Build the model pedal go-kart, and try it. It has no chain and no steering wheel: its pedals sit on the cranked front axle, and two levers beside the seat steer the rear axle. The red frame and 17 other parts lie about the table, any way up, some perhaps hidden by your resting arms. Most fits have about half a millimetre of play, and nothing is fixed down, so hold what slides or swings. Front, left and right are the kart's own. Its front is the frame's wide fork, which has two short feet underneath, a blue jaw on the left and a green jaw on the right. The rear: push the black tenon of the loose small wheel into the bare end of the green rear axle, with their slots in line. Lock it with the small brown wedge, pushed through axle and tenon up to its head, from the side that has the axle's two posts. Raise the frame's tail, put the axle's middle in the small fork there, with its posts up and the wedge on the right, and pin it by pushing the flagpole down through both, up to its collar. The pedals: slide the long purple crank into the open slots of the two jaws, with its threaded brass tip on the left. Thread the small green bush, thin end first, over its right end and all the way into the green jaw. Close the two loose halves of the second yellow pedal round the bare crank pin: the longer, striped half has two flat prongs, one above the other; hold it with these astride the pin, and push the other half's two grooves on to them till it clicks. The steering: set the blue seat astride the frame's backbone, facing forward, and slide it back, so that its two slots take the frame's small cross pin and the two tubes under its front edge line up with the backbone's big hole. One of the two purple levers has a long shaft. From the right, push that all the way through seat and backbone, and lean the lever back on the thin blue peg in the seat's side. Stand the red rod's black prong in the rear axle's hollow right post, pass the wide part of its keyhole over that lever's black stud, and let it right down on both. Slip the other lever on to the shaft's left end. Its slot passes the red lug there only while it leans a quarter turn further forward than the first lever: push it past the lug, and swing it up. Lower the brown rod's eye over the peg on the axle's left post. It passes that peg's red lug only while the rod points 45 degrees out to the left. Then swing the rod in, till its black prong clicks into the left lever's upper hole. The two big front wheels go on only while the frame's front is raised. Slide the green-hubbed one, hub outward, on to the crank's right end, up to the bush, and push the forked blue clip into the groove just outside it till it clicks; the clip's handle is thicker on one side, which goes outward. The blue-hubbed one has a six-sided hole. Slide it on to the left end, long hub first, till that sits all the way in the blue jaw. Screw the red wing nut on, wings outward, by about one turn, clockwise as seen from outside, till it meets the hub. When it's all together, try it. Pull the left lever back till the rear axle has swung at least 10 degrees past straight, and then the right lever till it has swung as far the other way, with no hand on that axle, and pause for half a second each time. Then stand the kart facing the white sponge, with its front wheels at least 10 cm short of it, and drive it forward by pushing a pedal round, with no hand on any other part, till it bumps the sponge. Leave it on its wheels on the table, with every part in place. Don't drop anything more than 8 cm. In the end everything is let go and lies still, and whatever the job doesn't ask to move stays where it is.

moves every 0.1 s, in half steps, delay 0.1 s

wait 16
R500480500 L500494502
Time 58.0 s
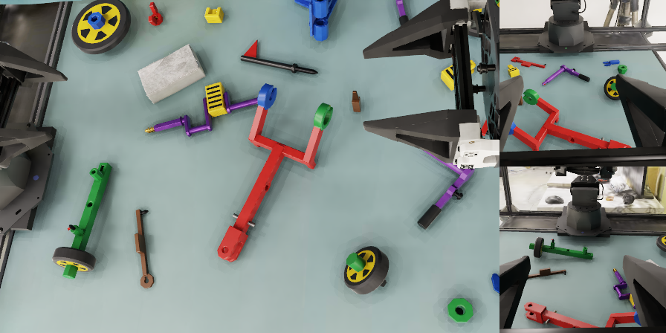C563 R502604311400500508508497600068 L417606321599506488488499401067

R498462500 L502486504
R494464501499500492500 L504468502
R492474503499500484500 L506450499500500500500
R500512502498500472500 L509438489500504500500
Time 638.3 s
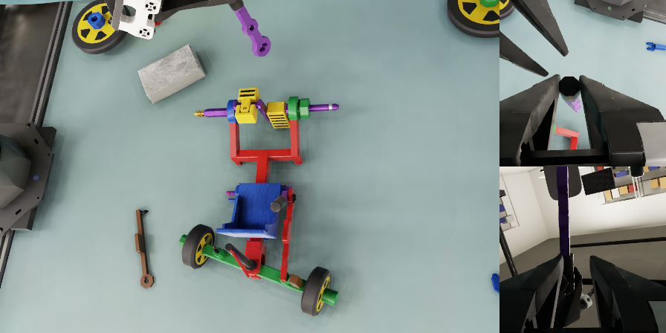C563 R479602344446525420576476440019 L471597340580560496510480402013

R551482461532484497500 L466564503477494518490
R550486452532482497500 L474574502476492520490
R542496450528484496500 L480570500475494518490
R544500450528484494508 L482576500475492518490
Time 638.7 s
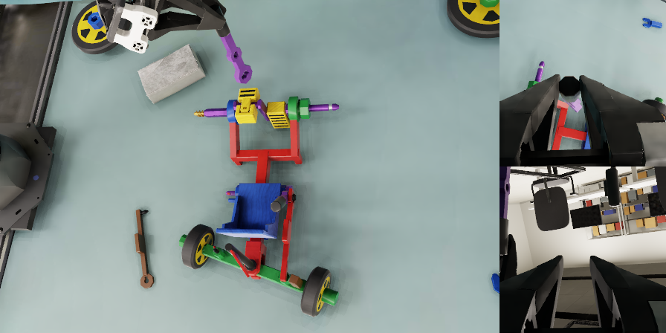C563 R487599339453540421581484443019 L465607339574567490515470406013

R548500452528482496508 L480586498474490520490
R544502456526484496500 L482580500476492520490
R549504458528484496505 L480578498474490520490
R555506457530482493500 L474582498472488521490
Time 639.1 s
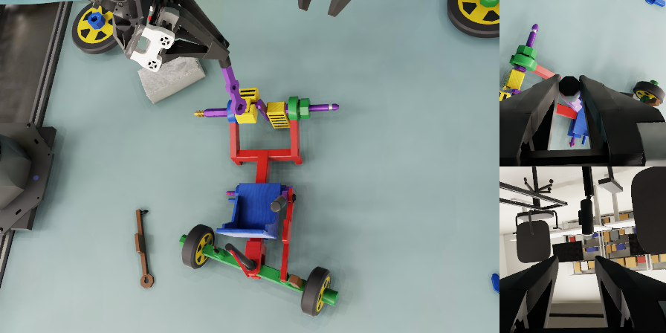C563 R494598331461554425586491449027 L462620338567572483522458412013

R549504464528484496500 L476570498475490518490
R549512468528484494500 L474570496475490518490
R552518469530482493500 L469576495474488520490
R544516476526484494500 L473566494477488518490
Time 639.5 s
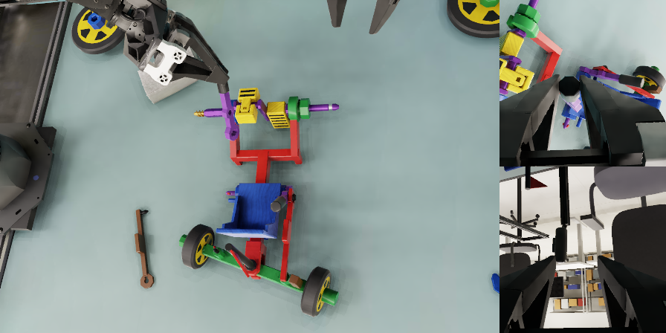C563 R502598324470567432590497457030 L457632337560576475532449420013

R540522480527482492500 L469564495475486518490
R543532482529482489500 L465570491472484521490
R535528487523484492500 L469558495477488516490
R531532491525484492500 L467560493475486518490
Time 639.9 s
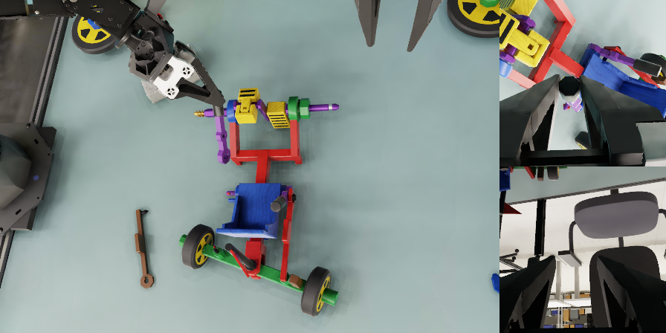C563 R509601320479579442594500466030 L452642335554578469543442431013

R532540495531480489500 L461564489471482519490
R522534498523484492500 L467552493477486516490
R518536500525482492500 L469548493477486516490
R521542508531478491500 L465554489473482518490
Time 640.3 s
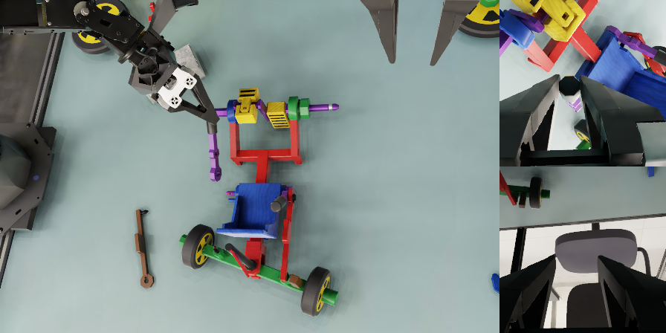C563 R513605318487587453597501475030 L447651334550578463554438443013

R517548509535472489500 L469554489473480518490
R513548511535472489500 L477550490475482518490
R507548515535470491500 L499532492485490511490
R502548518538468493500 L518518494491494507490
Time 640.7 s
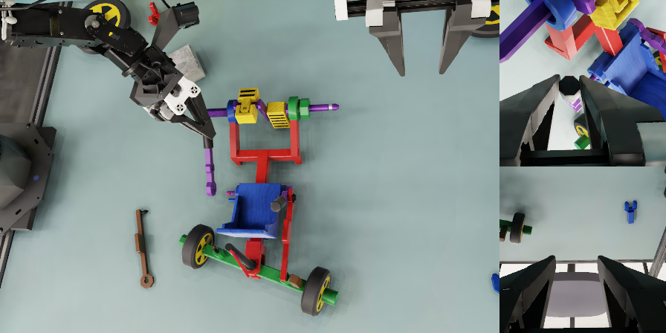C563 R515612319497595470600501491030 L443659332547578457565437456013

R496546520536468493500 L518508496494496503490
R492544519536466493500 L514502497
R486544519534466493500 L510500497
R481544518534464493500 L508498497
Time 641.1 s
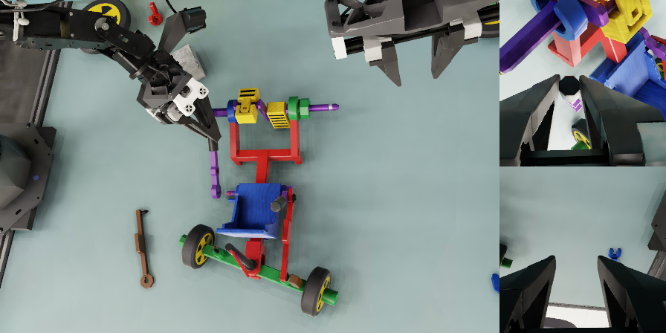C563 R514618321502599490599499510030 L444661332546578457567438460013

R475542516534464493500 L506498496
R473540514534464493500 L506498497
R469538511532462493500 L506498497
R467536509530460495500 L506498497
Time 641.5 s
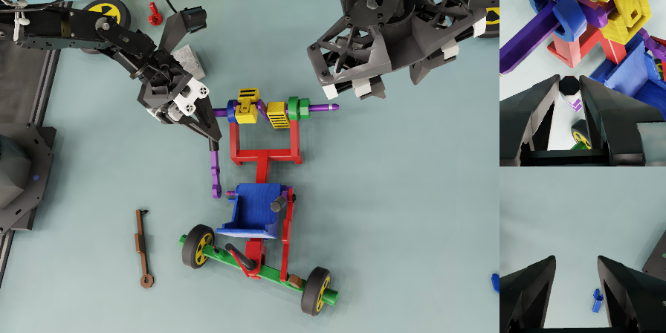C563 R509623322503600509595494530030 L444661332546577457567438460013

R464536505530460495500 L506498497
R462534503530460497500 L506500497
R460530497530458497500
R459530493528458498500
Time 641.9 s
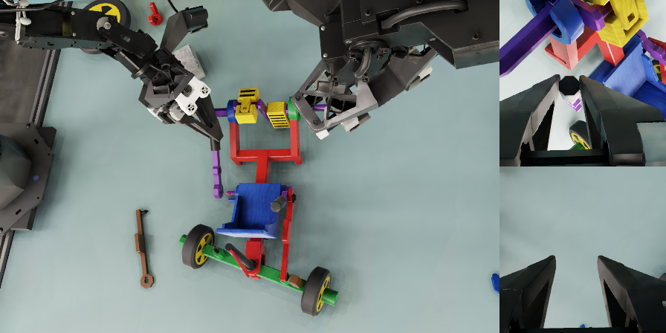C563 R502628321499597525586488550030 L445661332546577456567437460013

R459528489528458498500
R459524487528458500500
R458524482526456500500
R458522480526456500500
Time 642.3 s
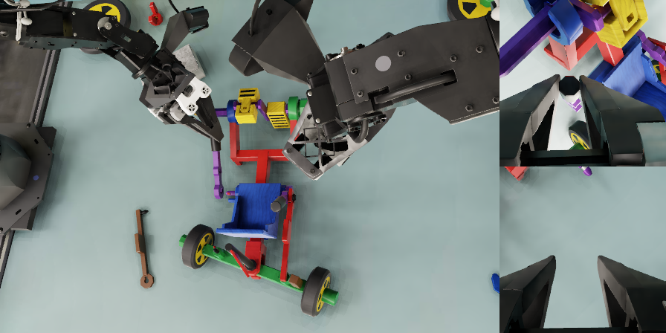C563 R495631317490592537572480567030 L445661332546577456567437460013

R460522475526456500500
R459522471526456500500
R461520467524456502500
R461518463524454502500
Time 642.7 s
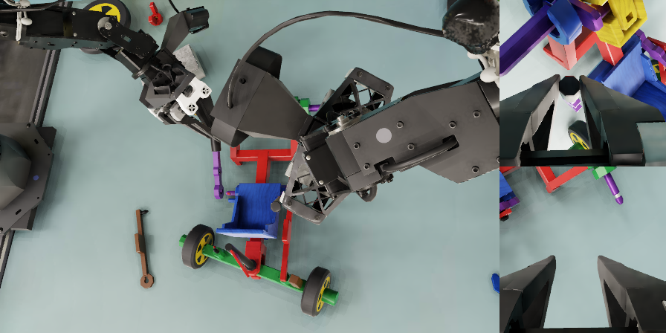C563 R487635310476586545551471581030 L445661331546577456567437460013

R462518457524454502500
R464520455524454500500
R468520453522456500500
R472518458520460500500
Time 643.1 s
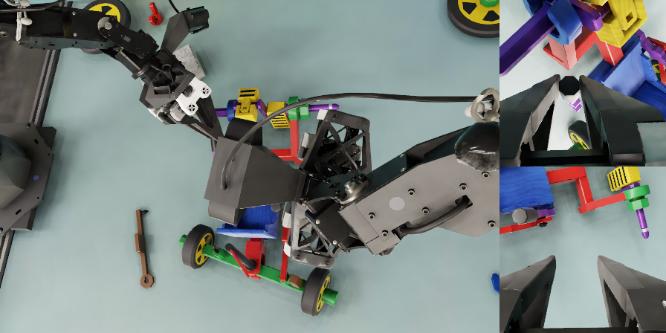C563 R481637302464581547532464587030 L445661331546577456567437460013

R481514471516472501500
R482514481514476501500
R483516485512480501500
R483518487510480501500
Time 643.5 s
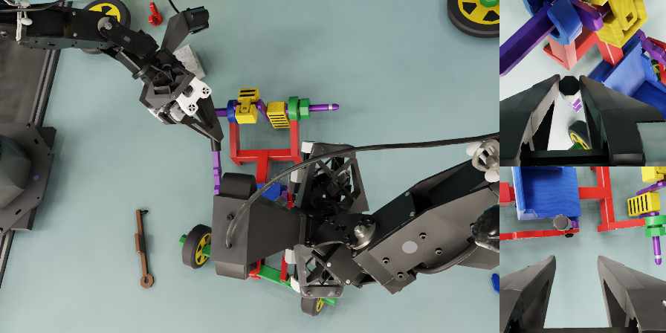C563 R478639296456577546518458589030 L445661331546577456567437460013

R487514491510484501500
R490516501508490499500
R491516507506494499500
R491518513506496497500
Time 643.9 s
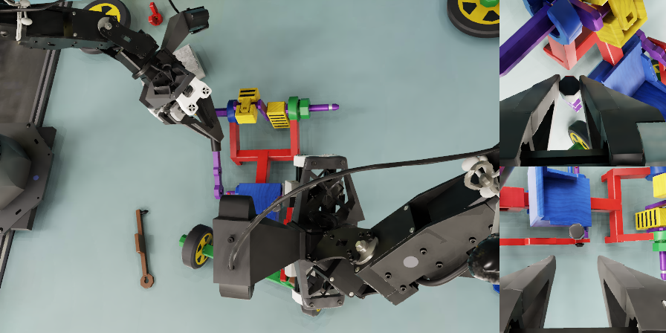C563 R476640294452576544513456589030 L445661331546577456567437460013

R491520515506496499500
R492518519506498499500
R494512519
R498508518
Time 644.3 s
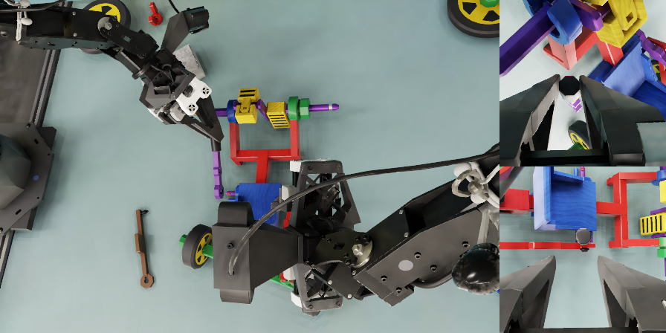C563 R475643294451576544511456589030 L445661331546577456567437460013

R497506514
R499506514
R499506514
R499506514
R499506514
R497504514
R497504514
R499506514
R497504514
R497504514
R499506514
R499504512
R499502510
R499504510
R499502510
R499504510
R499504510
R499504510
R499504510
R499504510
R499502508
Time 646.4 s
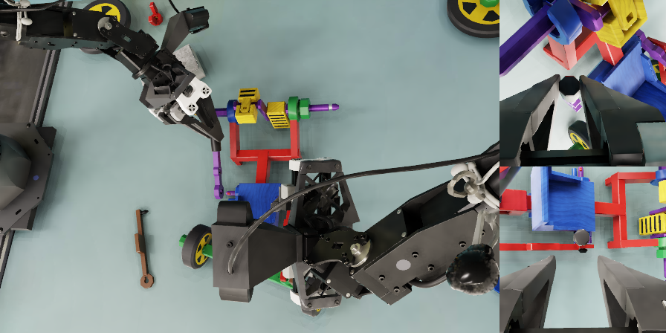C563 R475643294451575544511455589030 L445661331546577456567437460013

R499502508
R499502506
R501502506
R501502506
R501502506
R498500504
R498500504
R498500504
R500500504
R498500504
R498500504
R498500504
R498500504
R495508510
R489516517504498500500
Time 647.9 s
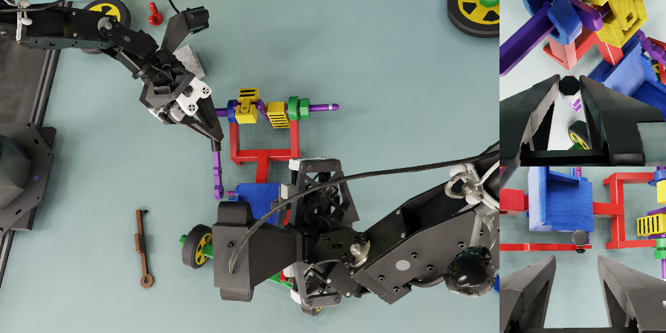C563 R474643295451575545511454588030 L445661331546577456567437460013

R486520519
R487524517504498502500
R487522515
R489520513
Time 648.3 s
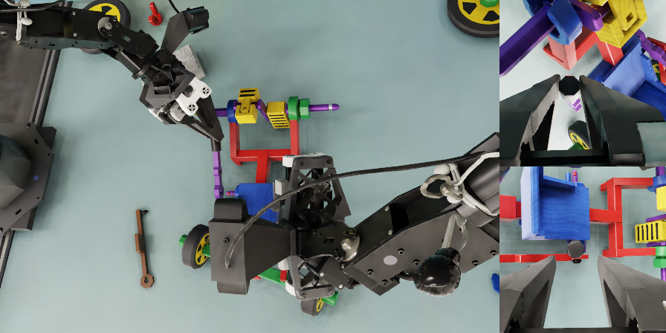C563 R472647298450574546510452587030 L445661331546577456567437460013

R493514509
R495512508
R495512508
R493514509
